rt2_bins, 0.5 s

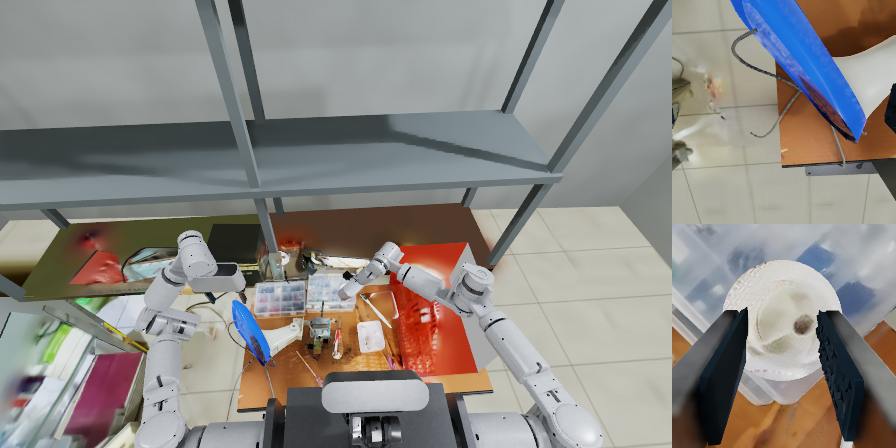R 545 0 99, 28 26 -92, 69 -73 0, 29. L 414 400 294, -1 -3 -100, -3 -100 3, 94. Camera -64 56 1224, 65 -1 -76, -3 -100 -1

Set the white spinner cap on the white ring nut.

0 127 129 128 130 129 130 103 129 124 128 128 126 126 0
